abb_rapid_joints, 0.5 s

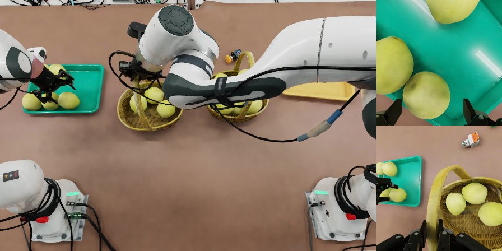R joints 41 31 26 -89 -17 145 72, 363 199 278, 19 44 -88, 5 -90 -44, 20. L joints 16 3 -11 -150 -16 149 -23, 411 545 69, -5 -17 -98, 67 -74 10, 89. Camera -53 20 938, 35 1 -94, -1 -100 -1
T_ROB_R: MoveAbsJ [40.8,30.9,26.3,-88.6,-17.3,144.6,71.9], vmax, fine, tool0;
T_ROB_R: g_MoveTo 20.4;
T_ROB_L: MoveAbsJ [16.4,2.9,-10.9,-150.3,-16.1,148.9,-22.6], vmax, fine, tool0;
T_ROB_L: g_MoveTo 88.7;

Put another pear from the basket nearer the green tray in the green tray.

T_ROB_R: MoveAbsJ [40.6,31.0,26.4,-88.9,-17.2,144.1,71.5], vmax, fine, tool0;
T_ROB_R: g_MoveTo 0.0;
T_ROB_L: MoveAbsJ [9.4,-5.2,-17.5,-158.2,-24.0,153.2,-39.5], vmax, fine, tool0;
T_ROB_L: g_MoveTo 88.8;
